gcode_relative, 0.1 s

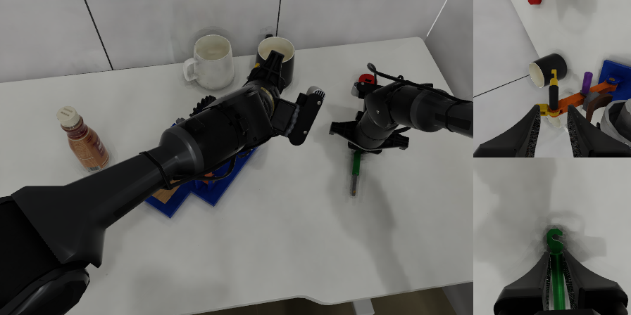R 419 -276 18, 24 -9 -97, -34 -94 0, 13. L 434 -68 195, 72 -25 -65, -53 41 -74, 28. Camera 24 15 687, 50 -4 -86, -8 -100 0

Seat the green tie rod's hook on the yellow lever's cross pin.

T1 G91 G1 X-0.8 Y0.1 Z8.0 A-0.1 B0.3 C0.0 S0.0
T2 G91 G1 X0.0 Y0.0 Z0.0 A0.0 B0.0 C0.0 S28.5
